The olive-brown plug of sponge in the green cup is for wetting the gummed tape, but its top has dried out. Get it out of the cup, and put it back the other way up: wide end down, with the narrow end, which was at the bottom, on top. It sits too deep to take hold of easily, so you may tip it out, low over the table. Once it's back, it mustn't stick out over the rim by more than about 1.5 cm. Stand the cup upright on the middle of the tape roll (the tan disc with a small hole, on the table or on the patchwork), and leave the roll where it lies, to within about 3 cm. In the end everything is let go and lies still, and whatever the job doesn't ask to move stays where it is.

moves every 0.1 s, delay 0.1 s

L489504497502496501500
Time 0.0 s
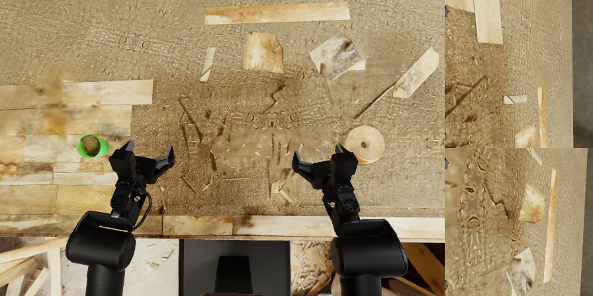C585 R554683268488561578599500515107e565636142 L441681272513557581599498485107e424637143

L478509494504491501500
L463518487505485502500
L453521485507482503500e497490484
L450525482506481502500e492491489
L451525482506482503500
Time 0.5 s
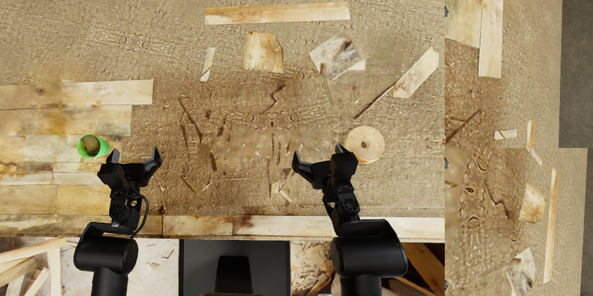C585 R554683268488561578599500515107e565636142 L422687268489546588599501511107e427635139

L451523483507481503500
L451524483507481502500e503504506
L450522485507481502500e496507512
L452522486507482503500
L460518488506484502500
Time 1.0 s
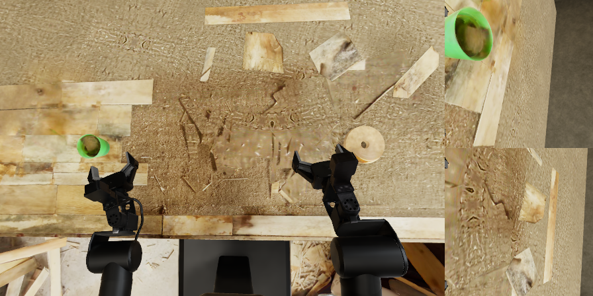C585 R554683268488561578599500515107e565636142 L397697261458532585590501545107e428637141

L468516490505487502500e494508517
L482507495503493501500e488504510
L497504500
hold
hold
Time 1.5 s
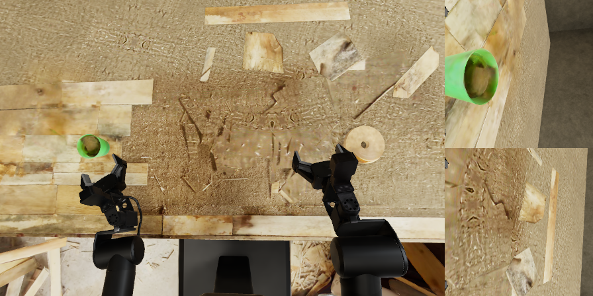C585 R554683268488561578599500515107e565636142 L388701259448528580584500555107e427640147

hold
L497504506
L494508511
L490513518e481506523
L487516523e478507530
L488514524500502501493
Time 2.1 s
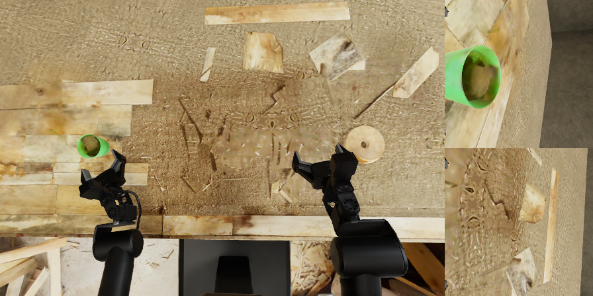C585 R554683268488561578599500515107e565636142 L384706265447528580584500555107e425642153

L490512521500502500493
L491507514500500500487
L493503510500500501491
L496501505500500501460e490499507
L498500501500500500460e490498503
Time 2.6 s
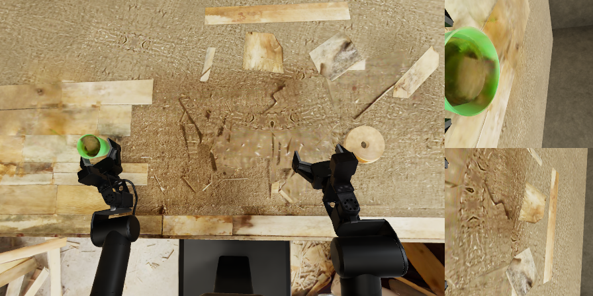C585 R554683268488561578599500515107e565636142 L381709272448528581584500554083e421644162

L502500500500501500471
L502501500500500500485
L501501499500500500485
L501501499500500500485
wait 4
L503493500501500495490
L507484500501499491490
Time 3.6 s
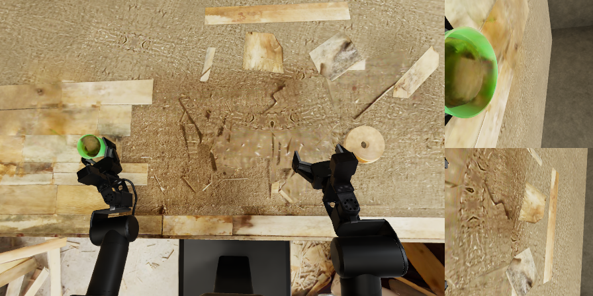C585 R554683268488561578599500515107e565636142 L382709272449529581584497554070e420643161

L527484501504499481490
L546488503506498472490
L558493503506498469490e508496483
L558493504507498468490e506497487
L558495504507498469490
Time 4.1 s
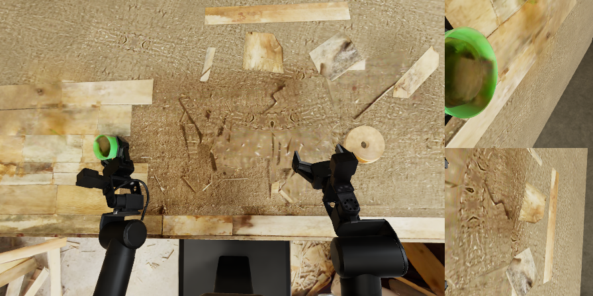C585 R554683268488561578599500515107e565636142 L404706271464546581570455556070e423641153

L558495503507498469490
L555496503506498468490e508499493
L551497503506498468490e502499496
L549497504507498469490
L547498503506497469490
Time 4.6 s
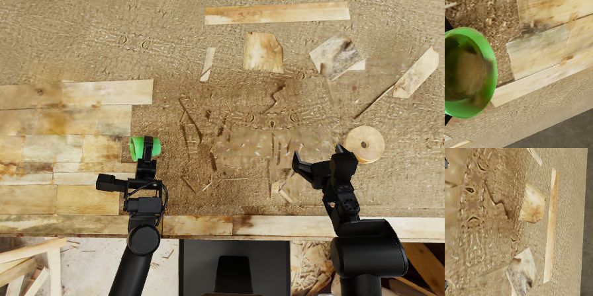C585 R554683268488561578599500515107e565636142 L432706272490552585528420553070e428641149

L546499503506497469490e504501500
L543499503506497468490e498501502
L537500503505497470490
L529499503504495472490
L514498502501491475490
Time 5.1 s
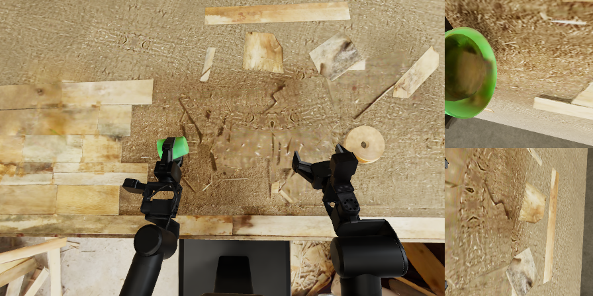C585 R554683268488561578599500515107e565636142 L454706271513545588475415547070e431641148

L502497502499489477490e497500501
L497496502499489479490e490499501
L499494503499491482490
L500493503499493485490
L498494502499494488490e493499500
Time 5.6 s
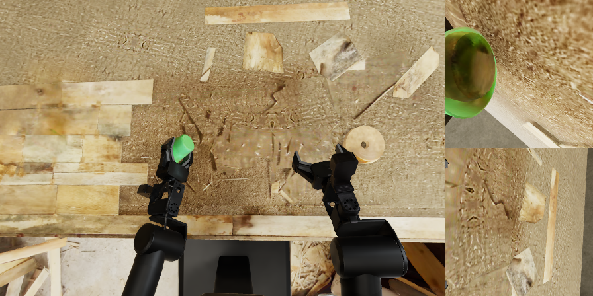C585 R554683268488561578599500515107e565636142 L455706272514544589438434543070e432641148

L497496501500497494490e489499501
L499496502
L500496503
L499497502
L499497502
L499497502
L499497502
L499498502
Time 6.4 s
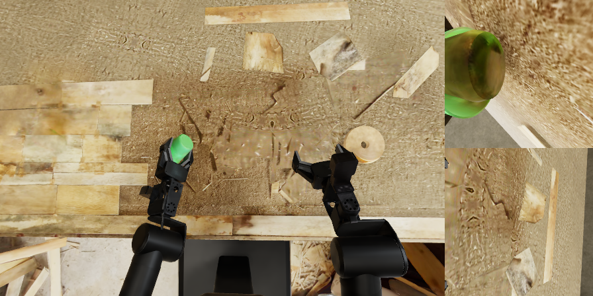C585 R554683268488561578599500515107e565636142 L455705272514544589434437541070e431641148

hold
hold
hold
hold
L507500504
L514499509501500502490
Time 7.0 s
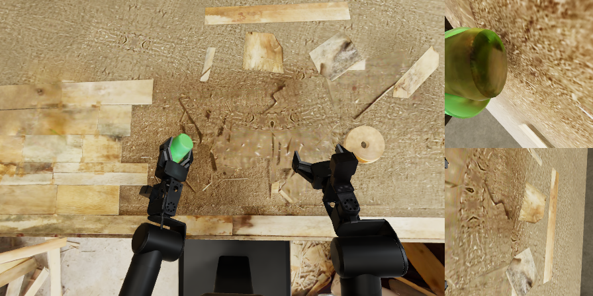C585 R554683268488561578599500515107e565636142 L455704273513544589434437541070e431641150

L525496514502502504490e497506517
L530493517502504506490e494507521
L529476515504507511490
L524463512505508515490
L521470506508511521490e481501512
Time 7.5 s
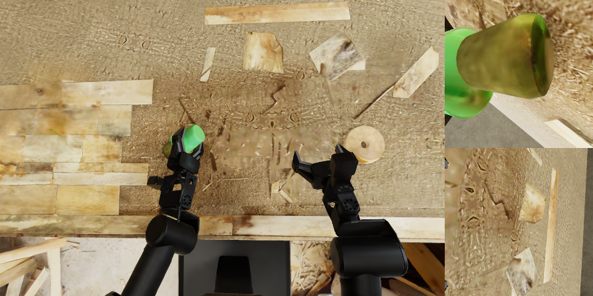C585 R554683268488561578599500515107e565636142 L466695279513540591449424541070e429644156

L520482503510514525490e475501517
L519493499509515527490
L518498498509514527490
L517501497509514528490
L517502498509514528490
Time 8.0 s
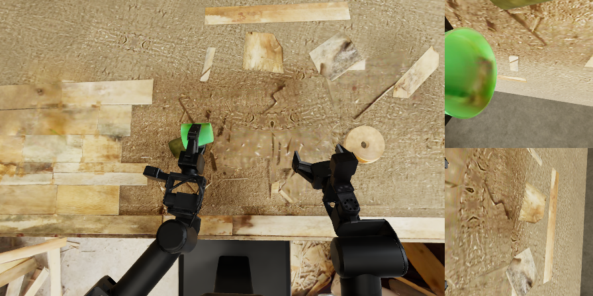C585 R554683268488561578599500515107e565636142 L475689280519528594502404529070e422644163

L517503498509514528490
L516504498509514528490
L516507498509513527490
L516508498509513527490
L517510498509513528490
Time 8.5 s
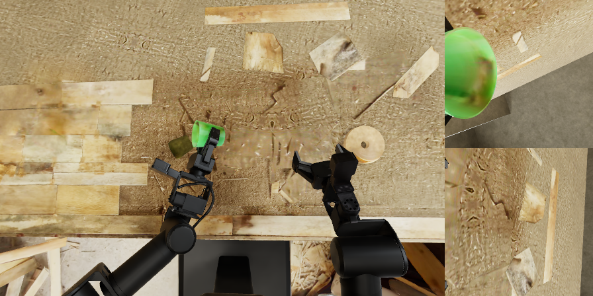C585 R554683268488561578599500515107e565636142 L483690279530522593553415503070e418644171

L517511499510514528490
L518513499510514528490
L516515499509513528490e501501513
L517516499509513527490e501501513
L516516499510513527490
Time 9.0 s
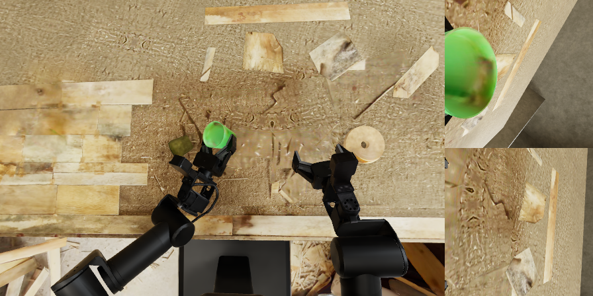C585 R554683268488561578599500515107e565636142 L492696278542522588584454472070e417644180

L517515500510513528490
L516516499510513528490
L514517500508511521490
L510520500506508516490
L506519499503504509490
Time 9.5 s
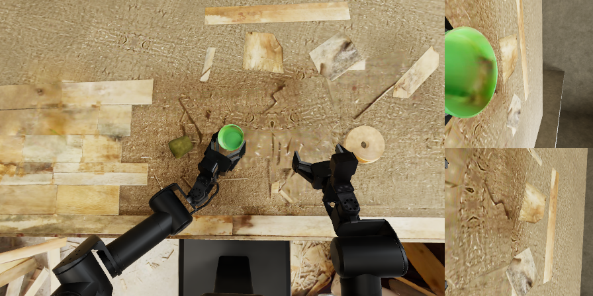C585 R554683268488561578599500515107e565636142 L499705278550527583586498449070e418644187

L503517499
L501513499
L501510499
L501505500
L502502500
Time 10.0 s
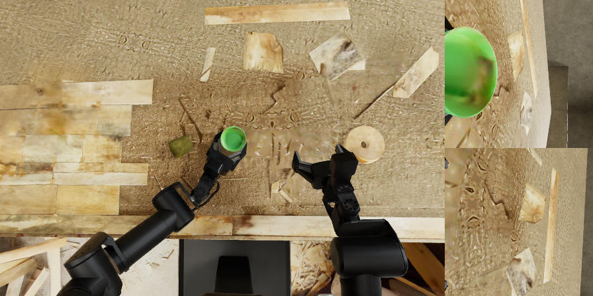C585 R554683268488561578599500515107e565636142 L500710278550527582586500448070e422645189

L501501499
L501501498
L501501498
L501501499
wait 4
L500501499500500500538
L500501499500500500538
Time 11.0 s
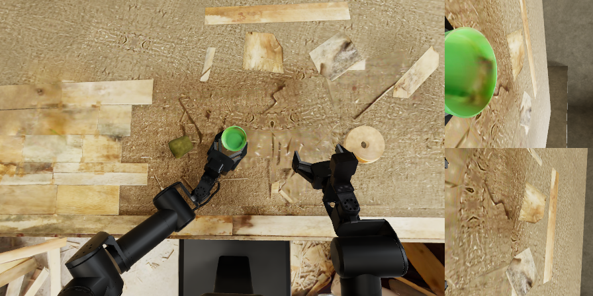C585 R554683268488561578599500515107e565636142 L500711278550528582585501448077e423645190

L500500500500500500530
L500499501500500499511
hold
hold
hold
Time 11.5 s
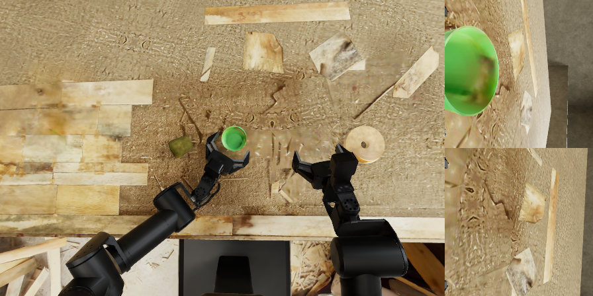C585 R554683268488561578599500515107e565636142 L500711277550527582585500448107e419644189

hold
L495491493499500501500
L491482484497501503500
L482475481490504509500
L477470482484507515500
L475468493483509517500
L477473503482509518500
